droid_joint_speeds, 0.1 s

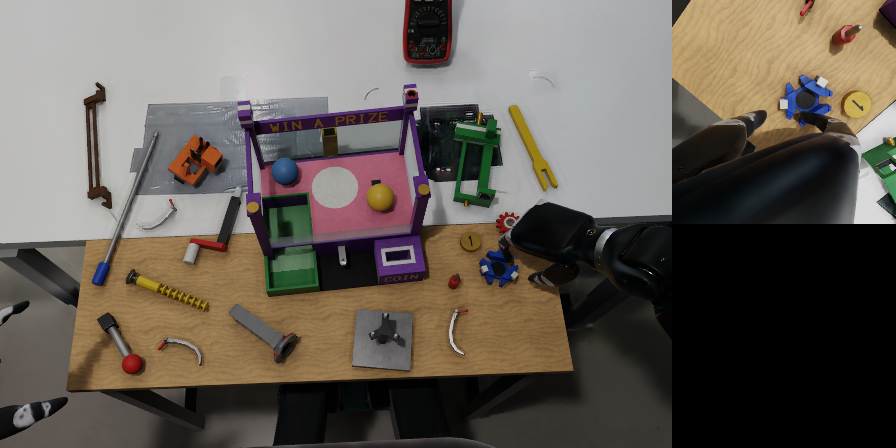R joints -41 -53 36 7 -26 -21 37, 436 -251 35, -12 12 -98, 72 70 0, 32, tips -5 85 169, -6 140 177, -16 97 119, -34 98 119, -51 98 109. L joints 21 56 28 -43 -7 18 -11, 298 323 213, 49 -65 -57, 86 28 42, 95, tips -16 65 170, -18 177 172, 1 103 121, 22 107 121, 38 110 118. Camera 149 -7 872, 40 1 -92, -3 -100 -3

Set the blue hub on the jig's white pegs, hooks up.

[-0.07, -0.11, 0.37, 0.03, 0.10, 0.06, -0.19, 0.70, 0.000, 0.000, 0.000, 0.000, 0.000, 0.000, 0.000, 0.000, 0.000, 0.000, 0.000, 0.000, 0.000, 0.000, 0.000, 0.00, 0.00, -0.01, 0.00, 0.00, 0.00, 0.00, 0.00, 0.000, 0.000, 0.000, 0.000, 0.000, 0.000, 0.000, 0.000, 0.000, 0.000, 0.000, 0.000, 0.000, 0.000, 0.000]
